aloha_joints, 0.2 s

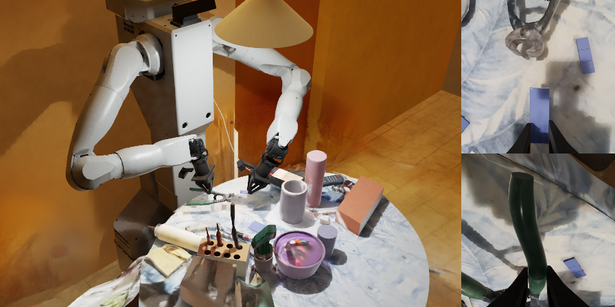R joints -38 -50 92 130 76 30 70, 268 -55 57, 21 14 -97, -49 87 1, 17. L joints 42 48 -74 -106 -5 10 68, 394 54 73, -26 -41 -88, -78 62 -6, 16. Camera 1480 -1027 1298, -61 55 -56, 67 74 0
[0.727, 0.830, -1.288, -1.856, -0.093, 0.168, 1.191, 0.17, -0.666, -0.870, 1.606, 2.266, 1.324, 0.525, 1.213, 0.19]

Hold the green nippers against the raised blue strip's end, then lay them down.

[0.727, 0.830, -1.288, -1.856, -0.093, 0.168, 1.191, 0.00, -0.670, -0.860, 1.605, 2.280, 1.351, 0.566, 1.215, 0.00]
